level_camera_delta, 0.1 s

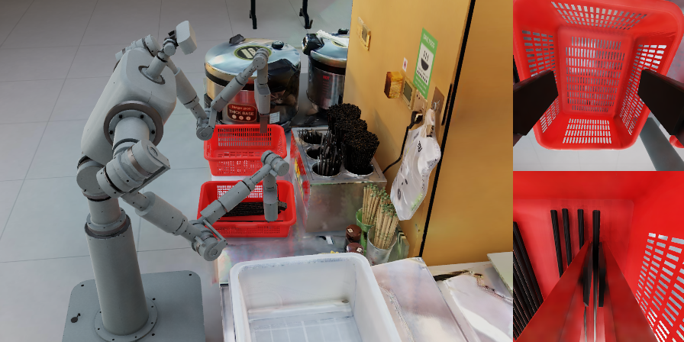R 56 1288 1534, 6 100 6, 0 6 -100, 5. L 22 1123 1985, 0 100 -1, 14 -1 -99, 88. Camera 1320, 0 56 83, 100 0 0

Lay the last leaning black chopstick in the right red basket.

R500502500500499500496 L500500500500500500499
